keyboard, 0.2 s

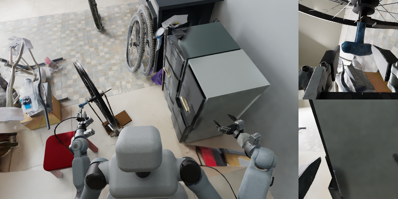R 407 914 452, -39 30 87, 92 4 39, 101. L -510 1085 603, -21 19 96, 28 95 -13, 47. Camera 1574, -2 84 54, 100 2 0

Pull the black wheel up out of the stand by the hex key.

L> d2 f6 w7 i1 q1 j8 x1
